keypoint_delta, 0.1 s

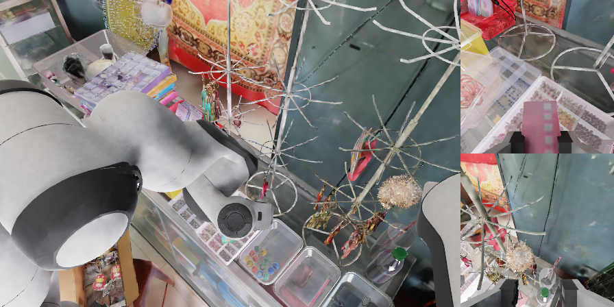R 379 412 235, 14 77 63, 97 0 -22, 34. L 18 786 420, 2 85 53, 100 2 -7, 23. Camera 888, 0 78 62, 100 0 0

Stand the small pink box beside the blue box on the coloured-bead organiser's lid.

R498501500496500500505500498 L507514506498499502507501501
